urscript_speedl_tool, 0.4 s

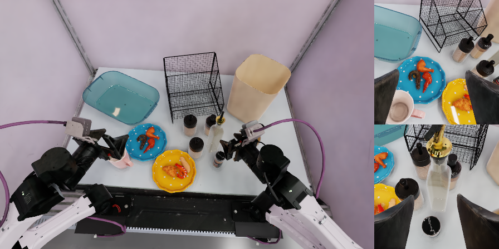R 165 626 320, -45 21 87, 89 2 46, 55. L -222 559 298, 36 13 92, 92 -19 -33, 86. Camera 864, 2 86 51, 100 -2 0

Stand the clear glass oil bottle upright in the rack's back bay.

speedl(in_tool([-0.025, 0.019, 0.012, 0.02, 0.22, -0.02]), a=5) # right
rq_move(92) # right
speedl(in_tool([0.000, 0.000, 0.000, 0.00, 0.00, 0.00]), a=5) # left
rq_move(0) # left
